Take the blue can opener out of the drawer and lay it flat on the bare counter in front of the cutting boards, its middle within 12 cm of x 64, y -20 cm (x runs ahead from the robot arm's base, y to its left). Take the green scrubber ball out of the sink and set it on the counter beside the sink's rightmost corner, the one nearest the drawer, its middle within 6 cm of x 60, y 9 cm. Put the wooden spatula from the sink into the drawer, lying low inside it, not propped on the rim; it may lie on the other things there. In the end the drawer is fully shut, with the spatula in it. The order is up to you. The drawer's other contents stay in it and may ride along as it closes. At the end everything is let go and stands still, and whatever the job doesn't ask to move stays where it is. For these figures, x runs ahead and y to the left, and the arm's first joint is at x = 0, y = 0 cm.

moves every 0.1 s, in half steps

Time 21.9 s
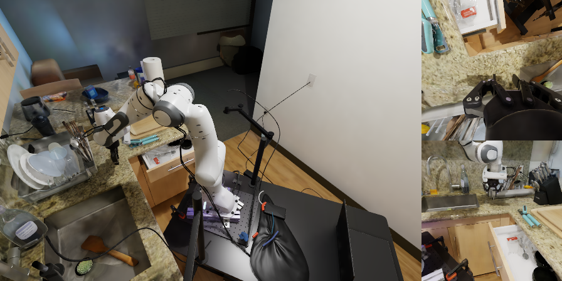C542 R362722446493599491534494406050e467603417

R500488328504492508538
R498488329504492508535
R495490329504492508526
R495490329505490511518
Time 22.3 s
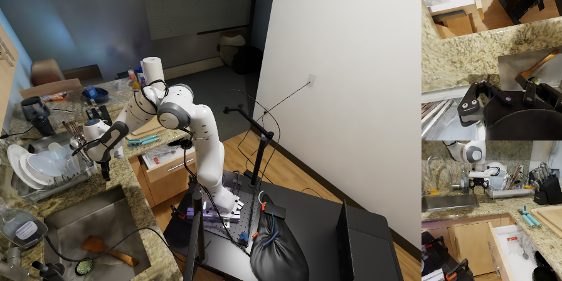C542 R360722414491599489541494409083e470601410

R492492330505490511509
R491492331505490511500
R490492333503492509500
R486496333503492509500
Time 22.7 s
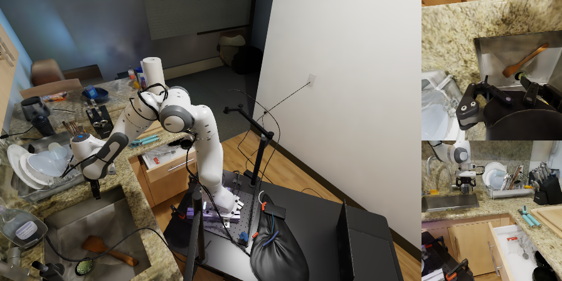C542 R359721390488599488547495412088e471601405

R481500332503492509500
R476516333503492509500
R468532330503492509500
R462560336502494508500
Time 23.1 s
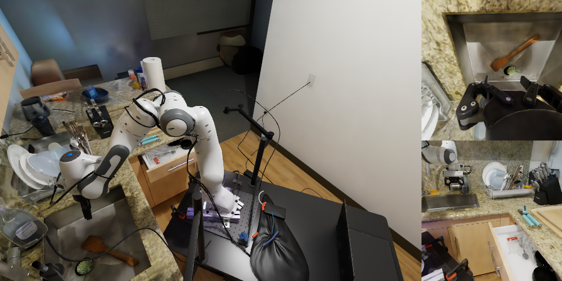C542 R358722361485598487554498416088e467603399

R459584339503494507500
R460618361501496506500
R460642378
R462650405
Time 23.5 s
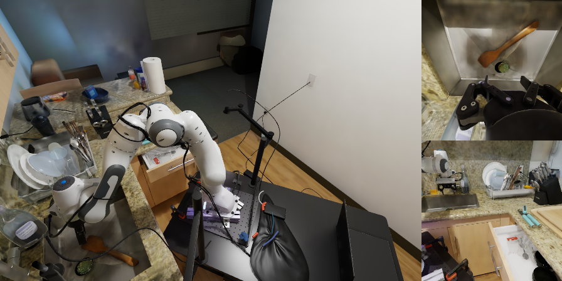C542 R357737340484598486557498418088e456611393

R463650425
R462628444502504504500
R465604455504504505500
R467572466504502505500
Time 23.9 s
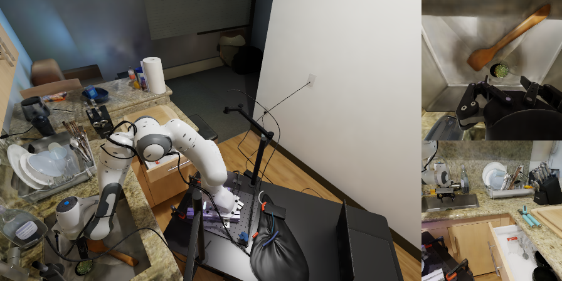C542 R356755332485598486556497418088e446621387

R472546474503502507500
R475522484503502507500
R478508490503502507500
R482502495504502505500
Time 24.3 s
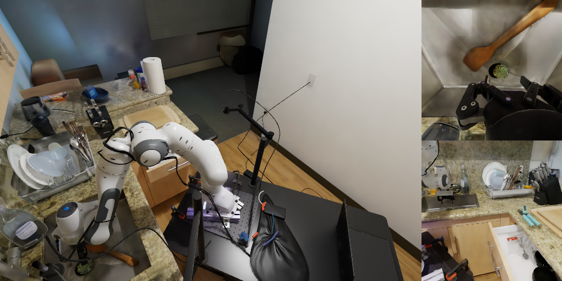C542 R354760330484598486557497418088e442626385

R483500496504502505500
R486502496504502505500
R488504497504502505500
R489504498505502503500
R489504498505502503500
R489504498505502503500
R489504498505502503500
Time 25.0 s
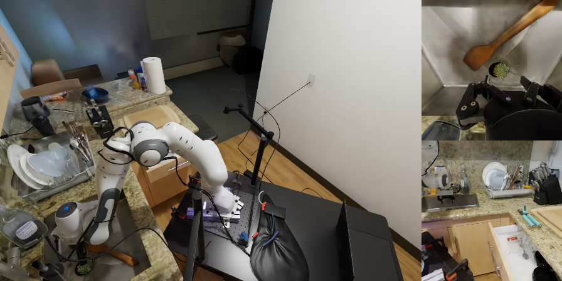C542 R353760329484598486556497417088e442626385

R489504498505502503500
R491504496
R494504498
R496504499
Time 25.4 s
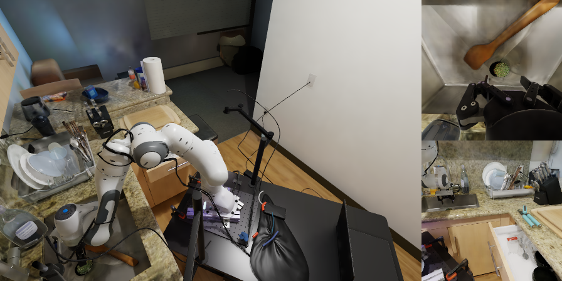C542 R352760329482598487556499417088e442627384

hold
hold
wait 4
R498512496
R496526492
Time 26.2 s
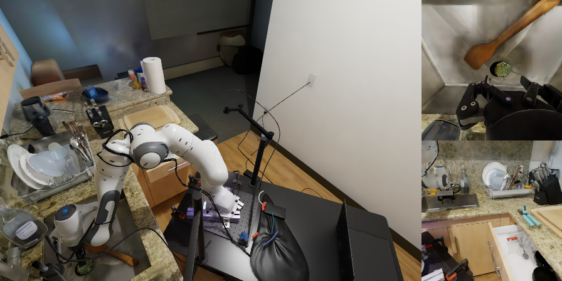C542 R352761329482598488556500417088e442628383

R491548485
R487568477499500502500
R480580475
R476584475
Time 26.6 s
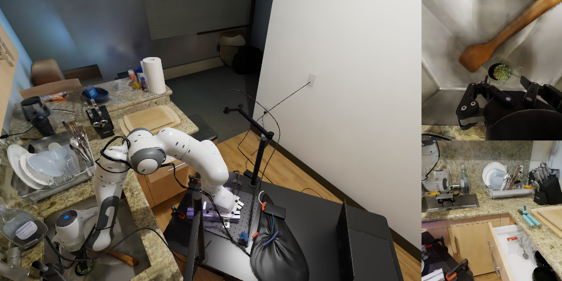C542 R351769327483598488556500417088e439633381

R475576479
R475564484
R475550486
R477540487
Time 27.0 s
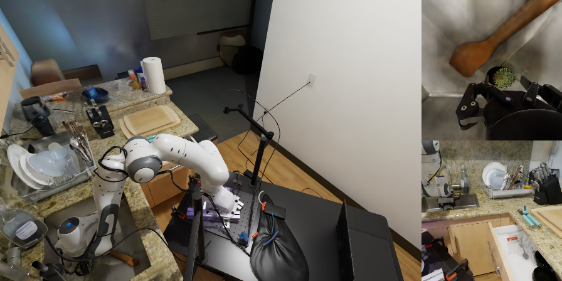C542 R350779325483598488556500417088e435641378

R481528490
R485518490
R488510492
R492502495
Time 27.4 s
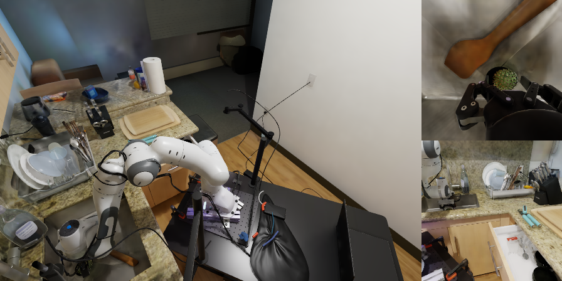C542 R348783324483598488556500417088e434645378

R493500496498500503460
R492498497498500503460
R494498498498500503460
R494500498498500503460
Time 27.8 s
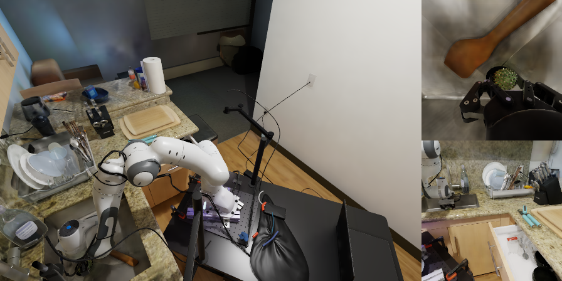C542 R348783324483598488556500417066e434645378

R495500497498502503460
R497500498498502503460
R498492499498500503460
R500484500498500503460
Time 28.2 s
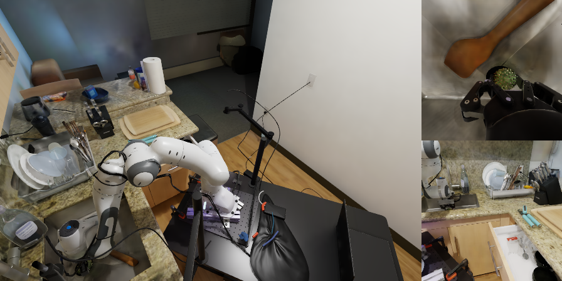C542 R348783324482598488556500417064e434645377

R505462503
R510440507
R515404517
R525376528
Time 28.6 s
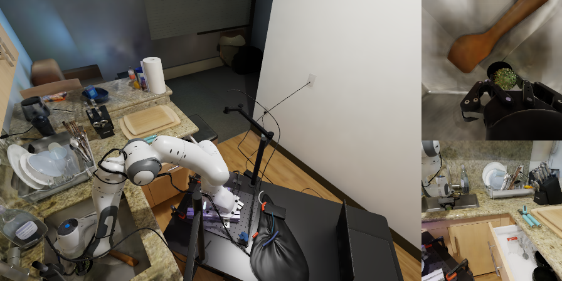C542 R346777324480597487556501417064e435641378

R530350549
R536334569
R536332584502500494490
R536336591502498494490
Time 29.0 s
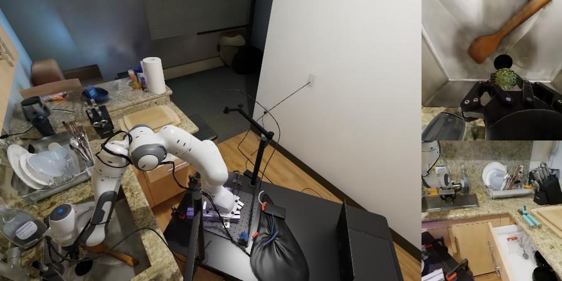C542 R344756330478597488554502416064e441628384

R539356583500496493490
R539378571499496494490
R541408554497494493490
R540430541499494494490
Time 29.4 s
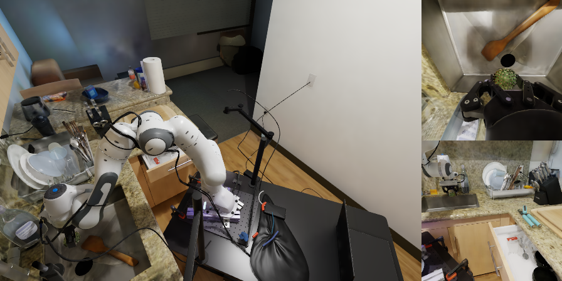C542 R344740339478597489554502416064e448618391

R540456526497494493490
R538474515499496494490
R535486509497496493490
R533492505499496494490
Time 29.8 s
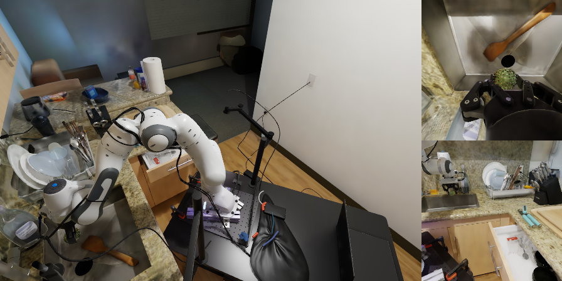C542 R345736342479597489554502416064e451615393

R530492505498496496490
R528490504498496496490
R527488506498496496490
R526488505498496496490
R526488505498496496490
R526488505498496496490
R526488505498496496490
